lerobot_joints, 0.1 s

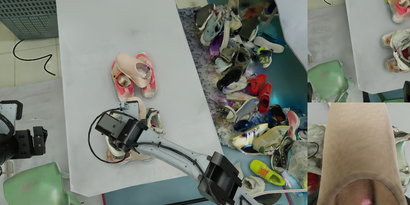R joints 57 137 122 -63 23 52, 338 84 186, 44 -5 -90, 3 -100 7, 56. L joints 13 75 98 -83 6 12, 271 353 425, 50 0 -87, -1 -100 -1, 97. Camera 98 32 1052, 35 -3 -93, -7 -100 0
{"right_j1.pos": 56.7, "right_j2.pos": 136.7, "right_j3.pos": 122.1, "right_j4.pos": -62.6, "right_j5.pos": 23.3, "right_j6.pos": 51.6, "right_grip.pos": 57, "left_j1.pos": 12.7, "left_j2.pos": 75.2, "left_j3.pos": 97.6, "left_j4.pos": -83.2, "left_j5.pos": 6.1, "left_j6.pos": 12.1, "left_grip.pos": 99}

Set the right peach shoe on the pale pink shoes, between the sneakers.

{"right_j1.pos": 56.9, "right_j2.pos": 136.7, "right_j3.pos": 121.5, "right_j4.pos": -62.8, "right_j5.pos": 24.9, "right_j6.pos": 52.2, "right_grip.pos": 46, "left_j1.pos": 12.7, "left_j2.pos": 75.2, "left_j3.pos": 97.6, "left_j4.pos": -83.2, "left_j5.pos": 6.1, "left_j6.pos": 12.1, "left_grip.pos": 100}
